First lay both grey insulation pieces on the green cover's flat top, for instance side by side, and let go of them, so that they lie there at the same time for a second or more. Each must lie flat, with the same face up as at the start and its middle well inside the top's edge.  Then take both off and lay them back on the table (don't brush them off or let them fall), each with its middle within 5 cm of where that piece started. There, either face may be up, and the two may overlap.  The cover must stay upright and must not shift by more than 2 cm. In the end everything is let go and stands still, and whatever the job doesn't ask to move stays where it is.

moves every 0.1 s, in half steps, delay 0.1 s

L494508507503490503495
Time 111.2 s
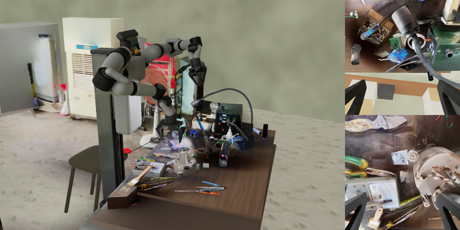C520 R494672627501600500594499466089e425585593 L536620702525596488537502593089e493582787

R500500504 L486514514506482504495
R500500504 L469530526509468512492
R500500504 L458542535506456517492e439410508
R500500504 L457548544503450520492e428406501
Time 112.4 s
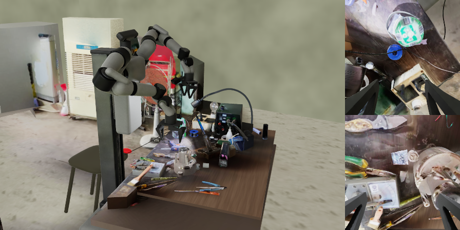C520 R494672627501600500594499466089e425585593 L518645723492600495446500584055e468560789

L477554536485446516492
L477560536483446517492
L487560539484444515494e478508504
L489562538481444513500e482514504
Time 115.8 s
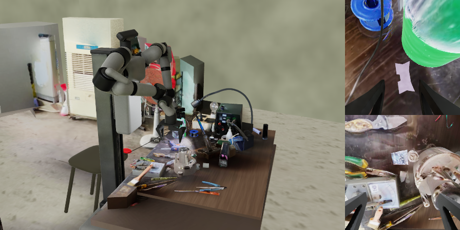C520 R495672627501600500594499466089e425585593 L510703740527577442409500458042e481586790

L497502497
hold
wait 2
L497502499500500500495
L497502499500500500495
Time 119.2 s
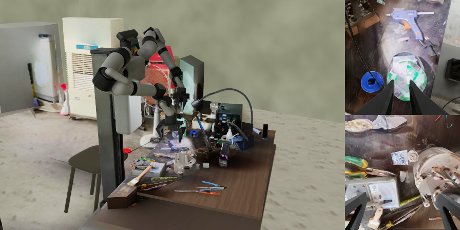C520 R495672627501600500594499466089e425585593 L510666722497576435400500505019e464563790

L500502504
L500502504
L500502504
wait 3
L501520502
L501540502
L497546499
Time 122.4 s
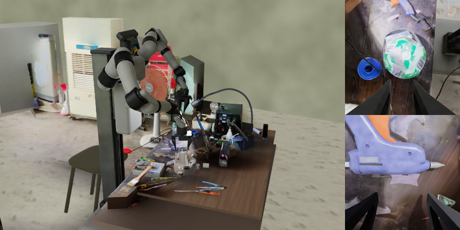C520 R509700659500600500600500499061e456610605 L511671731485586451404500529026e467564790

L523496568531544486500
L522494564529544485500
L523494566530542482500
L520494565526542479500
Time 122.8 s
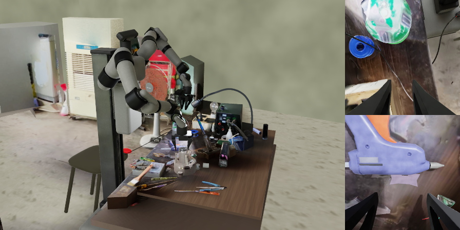C520 R509700659500600500600500500061e456610605 L515671745484596477418500558026e466563790

L525494566526544478500
L525494566522542475500
L526492565520542473500
L523492562517540472500
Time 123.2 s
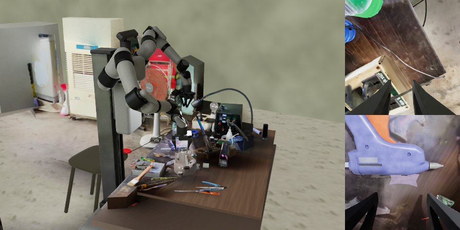C520 R509700659501600500600499500061e456610605 L519671757496600497441500581026e463561790

L521494561515538473500
L516496548511530479500
L513494534506522483500
L507496519503512490500
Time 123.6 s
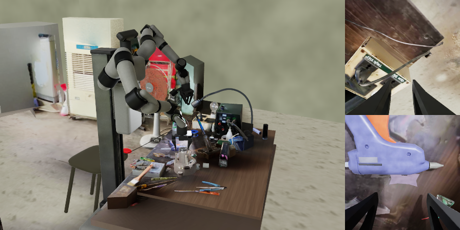C520 R509700659501600500600499500061e456610605 L522670768513599505464500593026e460559789

L504496509
L505496502
L505496502
L505496502
L505496502
hold
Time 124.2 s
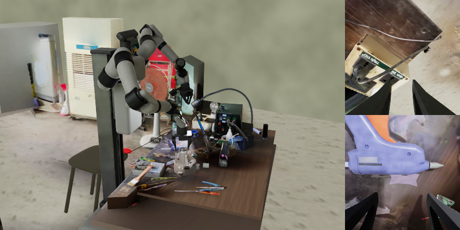C520 R509700659501600500600499500061e457610605 L522670769516599506467500594026e458558789

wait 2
R502516510
R503530520
R501528519
R498516511
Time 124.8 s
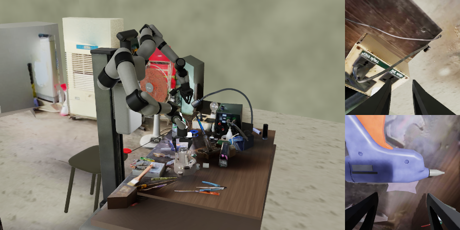C520 R510703660501600500600499500061e457612606 L523670770516599506467500594026e458558789

R498508501
R499508498
R498506501
R498504501
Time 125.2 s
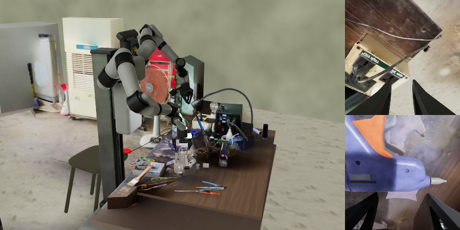C520 R510705661501600500600499500061e458614607 L523670770516599506467500594026e458558789

hold
hold
R499502503499500503495
R498502501499500503495
R500502500500500500492
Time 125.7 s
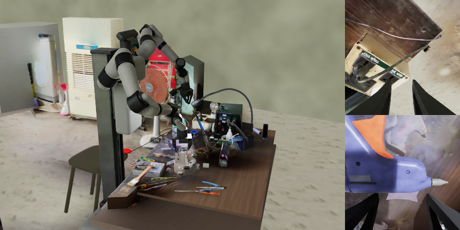C520 R509705661500600500600500500058e458614607 L523670770516599506467500594026e458558789

R502502499500500500492
R502500499500500500492
R502500499499500498492
R502500499499500498492
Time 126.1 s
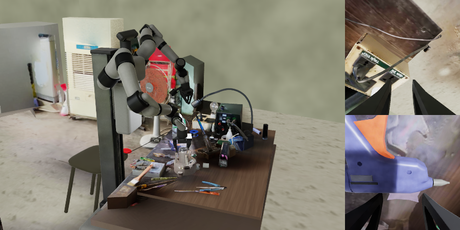C520 R509705661500600500600500500047e458614607 L523670770516599506467500594026e458558789

R500500500500500500492
R498500501501502502492
R498500501500502500492
R498500501500500500495
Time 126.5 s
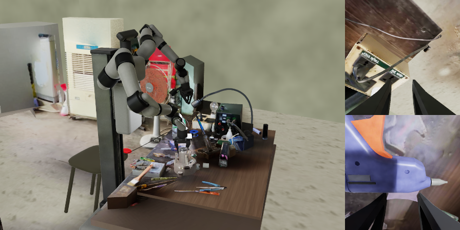C520 R510705661501600500600499500039e458614607 L523670770516599506467500594026e458558789

R496490495500500500495
R494480489500498500506
R493472475498490501500
R496470461496484500500
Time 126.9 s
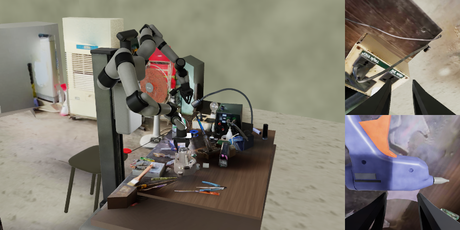C520 R509704661501600500600499501039e457612606 L523670770516599506467500594026e458558789

R494468468494474500500
R494466483494464500500
R496462508496462500500
R500460522497466497500
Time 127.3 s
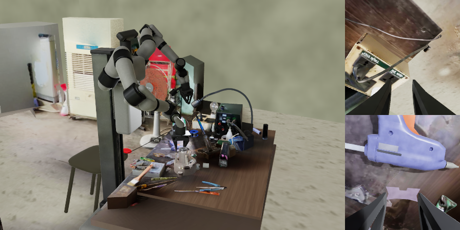C520 R507699657500600498598500521039e455603603 L523670770516599506467500594026e458558789

R496460536497466499500
R495458544496464500500
R500450562497460497500
R498446574497454497500
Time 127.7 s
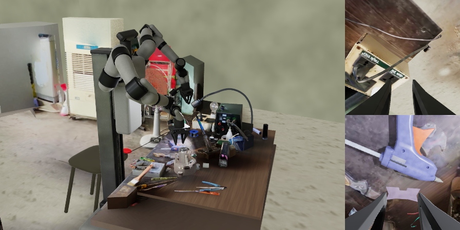C520 R506691664502600496590500543039e458597605 L523670770516599506467500594026e458558789

R498446580497452499500
R498446580497452499500
R500446579499454498500
R502446580499452498500
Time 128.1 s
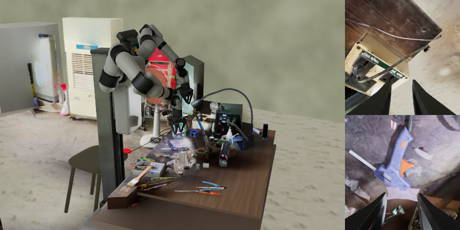C520 R504682680503600497572500570039e465592610 L523670770516599506467500594026e458558789

R507448581499452498500
R506452579500452500500
R507456576500452500500
R507458574498452501500
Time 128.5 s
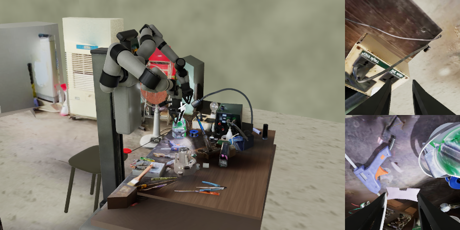C520 R504673697504600500543499590039e472590618 L523670770516599506467500594026e458558789

R505460575499450503500
R505462577499450503500
R506472568499456503500
R503478565499458503500
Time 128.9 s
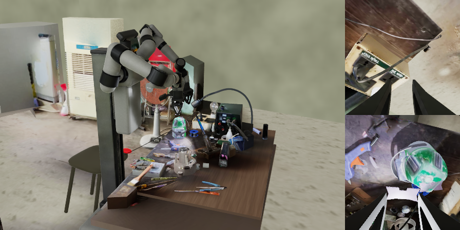C520 R505666713502600501510499599039e480590628 L523670770516599506467500594026e458558789

R501502542498472501500
R501520525500484500500
R497518510500492500500e506500517
R501510502e503492507
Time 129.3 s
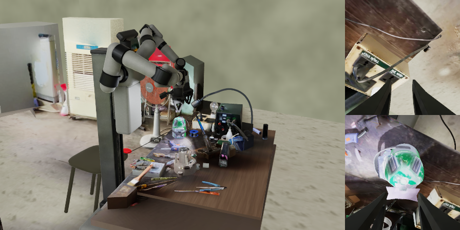C520 R505667721500600501493499600039e484591636 L523670770516599506467500594026e458558789

hold
R502498499
R502498499
hold
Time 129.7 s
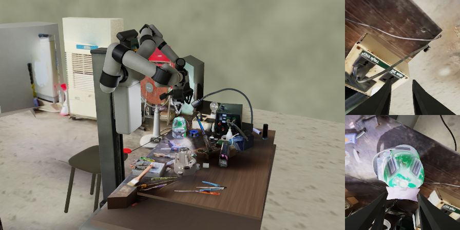C520 R505668721500600501492499600039e484591636 L523670770516599506467500594026e458558789

hold
hold
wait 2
R498512501
R496526501
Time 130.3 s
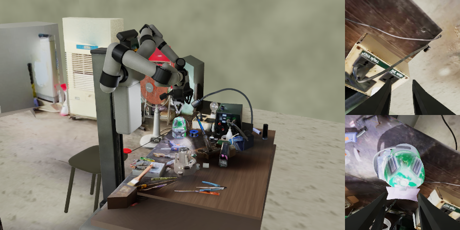C520 R505668721501600501492500600039e484591636 L523670770516599506467500594026e458558789

R496534501
R497534503501500502500
R500530504
R500526504
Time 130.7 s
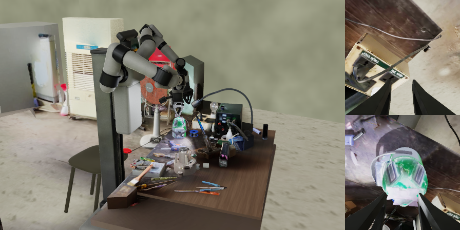C520 R505673721500600500492500600039e484593638 L523670770516599506467500594026e458558789

R500514504
R497506503
hold
hold
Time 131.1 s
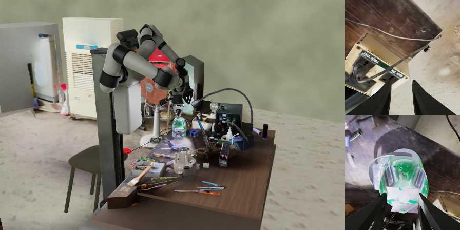C520 R505676721500600500492500600039e485594638 L523670770516599506467500594026e458558789

R499500503500500500514
R499500503500500500508
hold
hold
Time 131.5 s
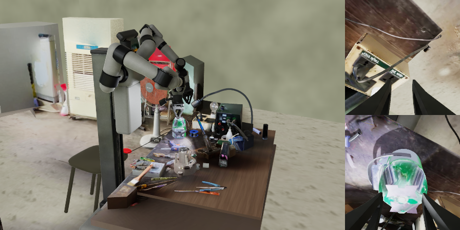C520 R505676721500600500491500600048e485594638 L523670770516599506467500594026e458558789

hold
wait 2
R496486500
R489472500500504500500
R480470499500508500513
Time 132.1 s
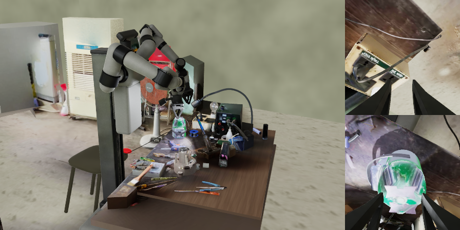C520 R504675722500600501491499600047e485594638 L523670770516599506467500594026e458558789

R478478493499512498513
R486490490497508499507
R494498489
R498502490
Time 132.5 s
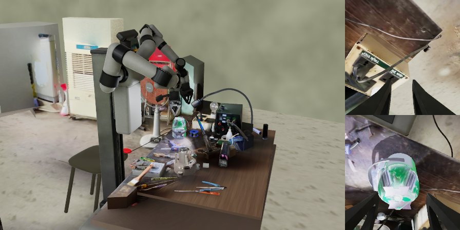C520 R500671723502600502495498600059e484593636 L523670770516599506467500594026e458558789

R501502491
R501502491
R499502492
R500502494
R500502496
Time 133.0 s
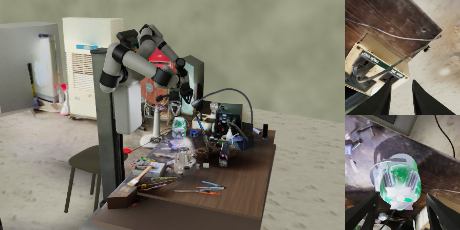C520 R500671722501600501496499600059e484592636 L523670770516599506467500594026e458558789

hold
hold
R499514496501496502500
R499530492500492500500
R498534494500492500500
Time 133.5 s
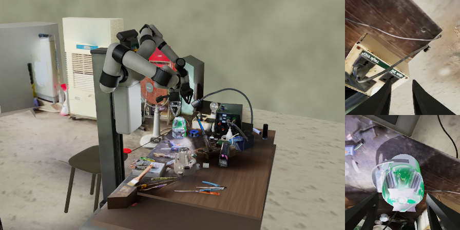C520 R500673720501600499495501600059e484593636 L523670770516599506467500594026e458558789

R495526504504494500500
R497512510504496500500
R497504510
R498500511
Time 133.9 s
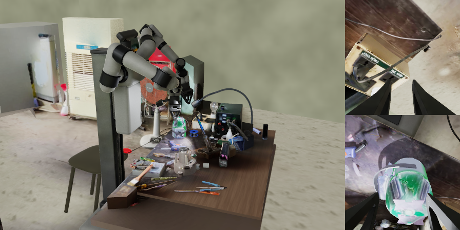C520 R500677719501600498494502600059e484594636 L523670770516599506467500594026e458558789

R497500510
R497500510
R498500507
R500500504
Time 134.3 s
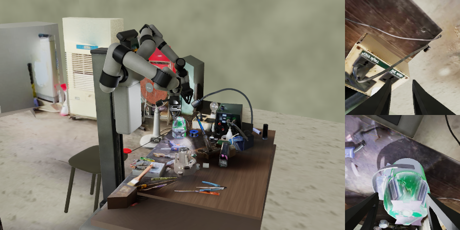C520 R500677719500600499493501600059e484594636 L523670770516599506467500594026e458558789

hold
hold
R503502503
R504504505
R503502503500500500495
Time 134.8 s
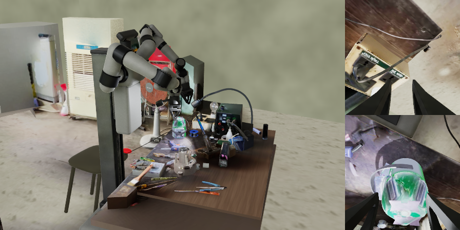C520 R500678720500600500493500600059e484595636 L523670770516599506467500594026e458558789

R501500502500500500495
R501500502500500500492
R500500500500500500492
R500500500500500500492
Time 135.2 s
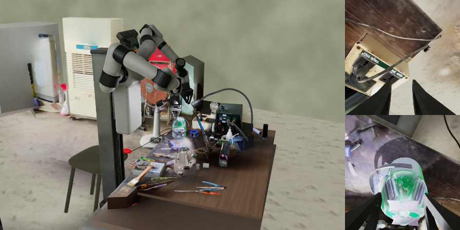C520 R500678720500600500493500600050e484595637 L523670770516599506467500594026e458558789

R500500500500500500492
R500500500500500500492
R500500500500500500492
R500500500500500500492
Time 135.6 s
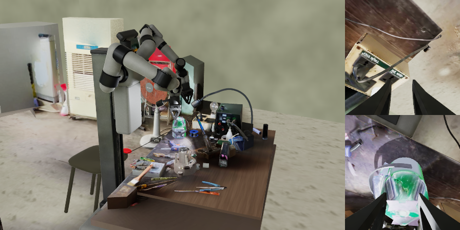C520 R500678720500600500493500600039e484595637 L523670770516599506467500594026e458558789

R500500500500500500495
R500500500500500500495
R500500500500500500506
hold
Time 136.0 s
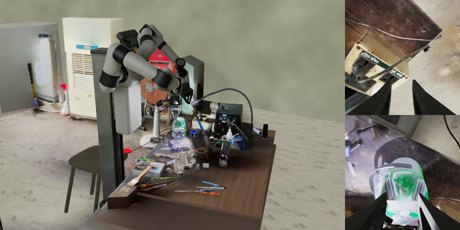C520 R500678720500600500492500600038e484595637 L523670770516599506467500594026e458558789

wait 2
R500488496
R501478491502496499500
R502476476501492497500
R505478462499488496500
R504486449499486496500 L495500481500502500535
R509492445500484494500 L491498459501508497535
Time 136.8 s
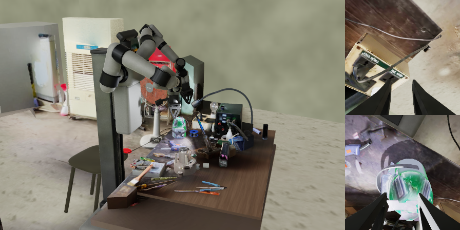C520 R499674716501600501485500599038e482592633 L523670770516599506467500594032e458558789

R509500433500480494500 L482496419500516496522
R505506423500478494500 L476494396500520496505
R505512404501474491500 L476494383500522496500
R503520388501468491500 L477494381502522493500
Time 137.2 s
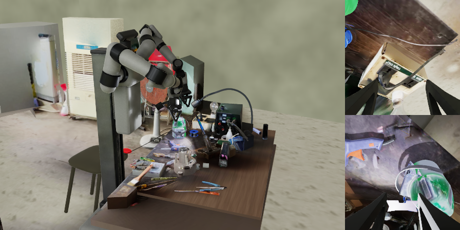C520 R501675703505600503469499595038e477587624 L520669754519598505477499597059e459559789

R506524378502468493500 L474494379500522494500
R506526380502468493500 L472494380500524494500
R505534387502468493500 L478504401500520496500
R501542395502466495500 L477516417499516498500
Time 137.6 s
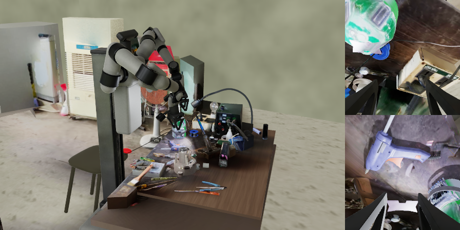C520 R503679680511599507446501584038e467585613 L515668732525597503491499600060e465564790

R500554404504464499500 L487532449499510498500
R503562411504464499500 L497540474
R507568427502468499500 L497532497
R507566444504470499500 L492516501e508496488
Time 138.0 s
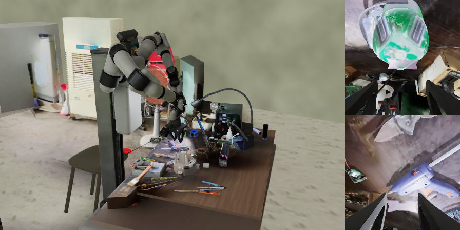C520 R504690661512599511425501566038e460589607 L514673722526596500498500600060e474570789

R509556473504480499500 L497502499e501488487
R505546496503488501500e526504524 L514490493
R501534515504494500500e531494527 L519486487497502493500
R505518513 L500500496
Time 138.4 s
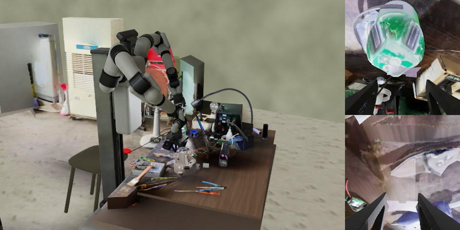C520 R504703655509599514417500556038e461593608 L514674723526596502497499600060e474569788

R517500506500500496514 L493504498
R511498500499500496510 L495502498
R507496502500500496505
R508496499
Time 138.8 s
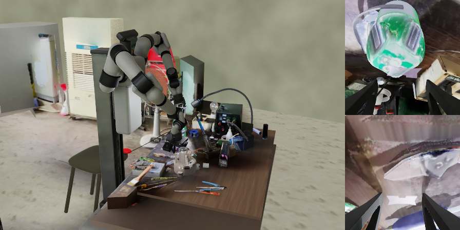C520 R504704656509599515416499555049e463593610 L513674723526597502497499600060e475569788

R508498499
R508498499
R506478493
R504458488
